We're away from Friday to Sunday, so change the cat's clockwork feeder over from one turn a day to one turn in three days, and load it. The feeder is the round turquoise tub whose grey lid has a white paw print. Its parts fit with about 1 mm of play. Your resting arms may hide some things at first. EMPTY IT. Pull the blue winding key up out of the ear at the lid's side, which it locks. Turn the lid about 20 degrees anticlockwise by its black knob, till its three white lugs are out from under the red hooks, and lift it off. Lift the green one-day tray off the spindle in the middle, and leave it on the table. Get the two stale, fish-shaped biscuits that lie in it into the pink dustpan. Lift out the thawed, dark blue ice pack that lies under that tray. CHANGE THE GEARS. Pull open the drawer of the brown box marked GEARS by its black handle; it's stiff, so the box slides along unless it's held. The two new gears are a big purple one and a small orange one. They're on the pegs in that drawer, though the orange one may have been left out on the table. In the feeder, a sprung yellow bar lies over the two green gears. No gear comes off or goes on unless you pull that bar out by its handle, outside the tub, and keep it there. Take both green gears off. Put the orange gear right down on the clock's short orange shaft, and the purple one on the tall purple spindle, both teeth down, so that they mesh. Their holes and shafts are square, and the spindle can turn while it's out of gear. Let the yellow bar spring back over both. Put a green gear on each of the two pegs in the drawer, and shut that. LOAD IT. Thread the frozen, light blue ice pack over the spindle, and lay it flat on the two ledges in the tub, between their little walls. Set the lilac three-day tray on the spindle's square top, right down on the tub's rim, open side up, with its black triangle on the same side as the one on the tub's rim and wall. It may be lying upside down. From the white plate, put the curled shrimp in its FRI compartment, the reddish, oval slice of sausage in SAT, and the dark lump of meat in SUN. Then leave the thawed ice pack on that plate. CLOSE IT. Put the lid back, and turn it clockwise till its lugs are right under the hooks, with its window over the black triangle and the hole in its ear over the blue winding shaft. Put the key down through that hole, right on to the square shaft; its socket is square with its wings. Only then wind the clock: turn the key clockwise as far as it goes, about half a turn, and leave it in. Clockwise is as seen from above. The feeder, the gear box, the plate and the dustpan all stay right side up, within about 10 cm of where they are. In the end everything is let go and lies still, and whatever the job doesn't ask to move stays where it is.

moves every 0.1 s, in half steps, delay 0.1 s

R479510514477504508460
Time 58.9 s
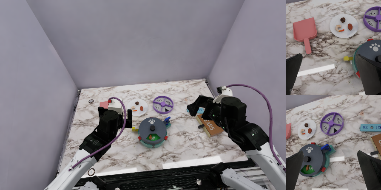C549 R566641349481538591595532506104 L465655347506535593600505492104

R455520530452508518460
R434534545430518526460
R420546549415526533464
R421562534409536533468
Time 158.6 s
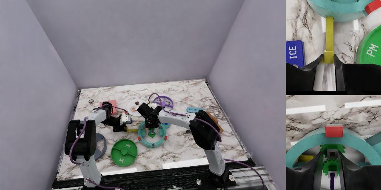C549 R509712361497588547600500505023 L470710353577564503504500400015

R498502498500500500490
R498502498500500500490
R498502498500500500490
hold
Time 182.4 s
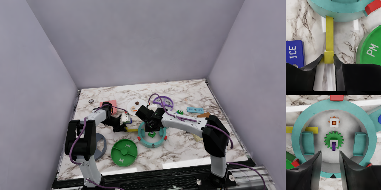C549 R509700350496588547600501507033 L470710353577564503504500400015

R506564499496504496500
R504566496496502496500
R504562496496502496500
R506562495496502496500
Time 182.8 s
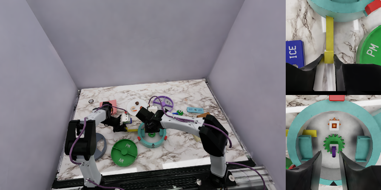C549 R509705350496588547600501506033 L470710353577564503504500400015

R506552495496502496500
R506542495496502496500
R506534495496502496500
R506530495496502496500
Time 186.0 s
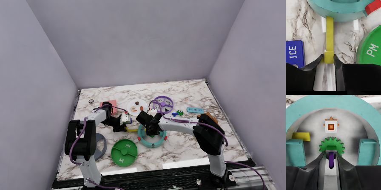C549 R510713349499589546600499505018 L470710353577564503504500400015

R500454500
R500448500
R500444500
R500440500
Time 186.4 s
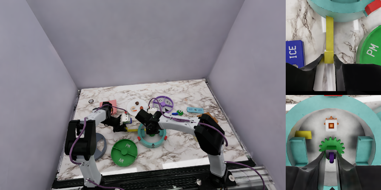C549 R510709349500589545600498505018 L470710353577564503504500400015

R500436500
R498434502504498504490
R498434502504498504490
R504436500504500504490
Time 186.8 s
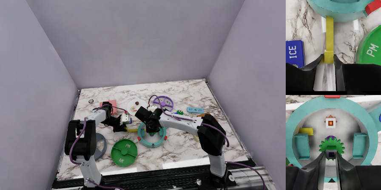C549 R510704349500590544600497505018 L470710353577564503504500400015

R508436501504502504490
R542436498506512504490
R577434496506524504490
R623440496506540504490
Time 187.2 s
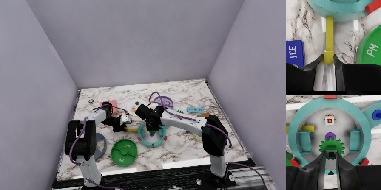C549 R512697349500590544600498503018 L470710353577564503504500400015

R657456495504554502490
R679478493502566500490
R686494489502572498490
R690508488502578498490
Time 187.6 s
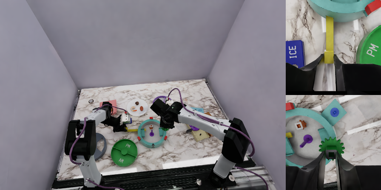C549 R534690349510589544597501477018 L470710353577564503504500400015

R692516486504580498490
R688526486504580498490
R684532485504576498490
R664544488504564498490
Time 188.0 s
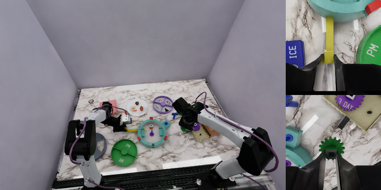C549 R564692347527589537580501440018 L470710353577564503504500400015

R645552492504554498490
R602554501506534499490
R570554508506520499490
R537550513508506499490
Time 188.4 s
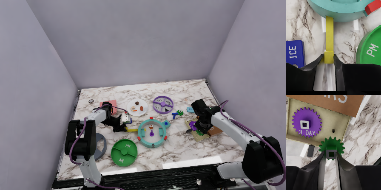C549 R587699344538589525557499418018 L470710353577564503504500400015

R521548514508498499490
R511536513506496499490
R505522512504494498490
R503512512504494498490
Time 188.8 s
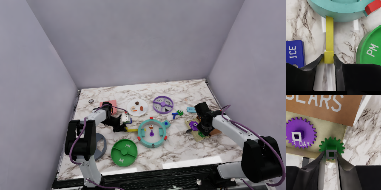C549 R591705344539589526555501416018 L470710353577564503504500400015

R501512506
R502512502
R504512498
R504510498
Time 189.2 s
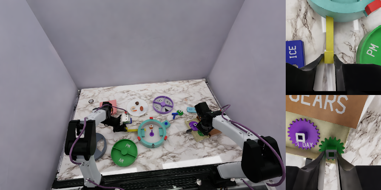C549 R591705346538588528556502417018 L470710353577564503504500400015

R502506500
R502504500
hold
hold
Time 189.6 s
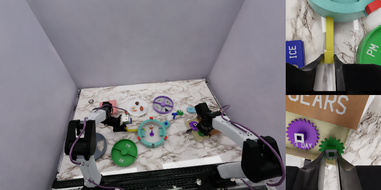C549 R591706346538588529557502418018 L470710353577564503504500400015

hold
R502502500498502500490
R504502500
R504504500
R502504500
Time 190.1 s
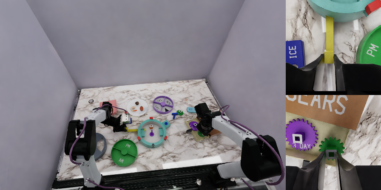C549 R591707345539588527557501418018 L470710353577564503504500400015

hold
hold
hold
hold
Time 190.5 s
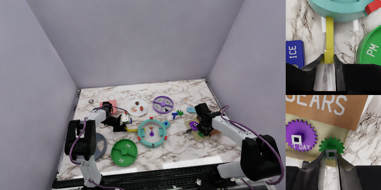C549 R591707346539588527556501417018 L470710353577564503504500400015

hold
R500506500498500502490
R500510500
R500516500
R498516500
R496518502
R496518504
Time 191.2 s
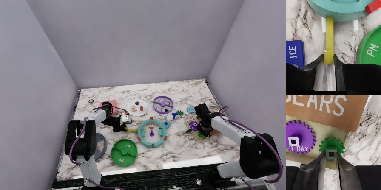C549 R592709345539588526556500417018 L470710353577564503504500400015

R496526504
R496538506
R496536504
R496536504
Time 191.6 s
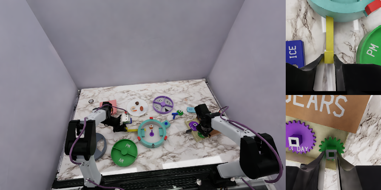C549 R592709345539588527557500418018 L470710353577564503504500400015

R496532506
R496532506
R496532506
R496532506
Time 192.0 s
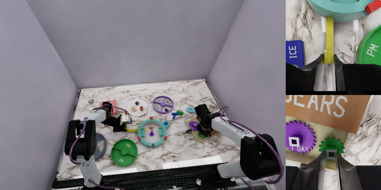C549 R592710346539588527557500418018 L470710353577564503504500400015

R498520500
R496498504
R496498502
R496498502
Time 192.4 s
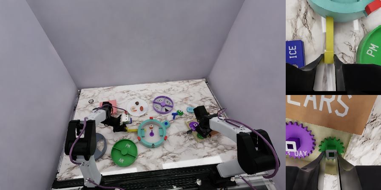C549 R592714346539588526557499418018 L470710353577564503504500400015

R496498502
R496498502
R496498502
R496498502
R496500502
R496500502
R496500502
R496500502500500502515
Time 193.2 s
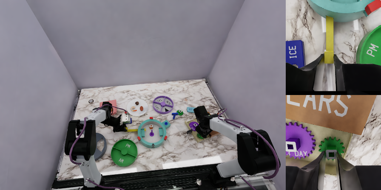C549 R592714346539588526556499417018 L470710353577564503504500400015

R496500502500500502515
R496500502500498502514
hold
R504498496496498496500
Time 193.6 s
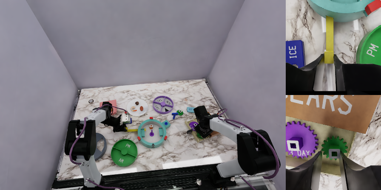C549 R591714346537589527556502417032 L470710353577564503504500400015

R506498495496498496500
R506498495496498496500
R506478495496498496500
R506458495496498496500
R504438498
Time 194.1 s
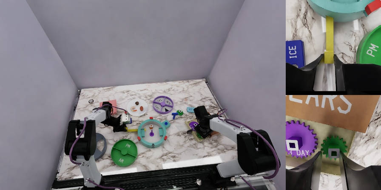C549 R591714345537589526556501417032 L470710353577564503504500400015

R503418510
R495406534504502496500
R490402549500504496500
R480424577499508494500
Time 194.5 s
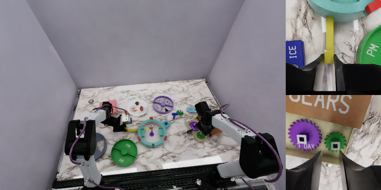C549 R590704348537589527556502417032 L470710353577564503504500400015

R476454590497512494500
R481502563495510494500
R491530535497508494500
R501522510501506494500
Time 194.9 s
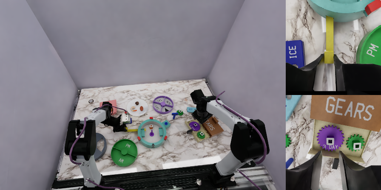C549 R586699361538589524553500415032 L470710353577564503504500400015

R501508508504504494500
R503502506504504494500
R501502506502502494500
R504502504502502494500
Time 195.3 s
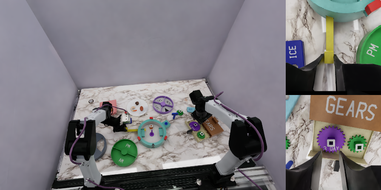C549 R586700362538589523552500415032 L470710353577564503504500400015

R504502504502502494500
R502502504
hold
hold
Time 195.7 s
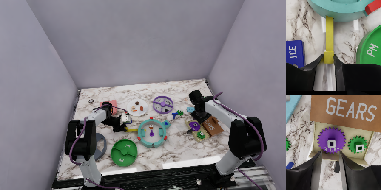C549 R586700362540588524551500414032 L470710353577564503504500400015

hold
hold
hold
hold
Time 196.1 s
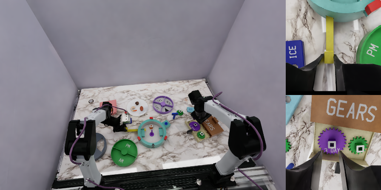C549 R587701362541588524551500414032 L470710353577564503504500400015

R496518502
R494534503502500504500
R494544503
R492544503
R491536509
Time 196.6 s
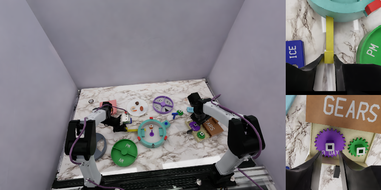C549 R587706361541588523551498414032 L470710353577564503504500400015

R491532511504498504500
R491532509
R494532505
R494522503
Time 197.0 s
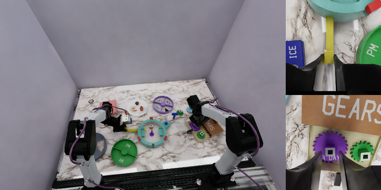C549 R587711362541588523551499414032 L470710353577564503504500400015

R494510503
R493502507
R494500505
R494500503
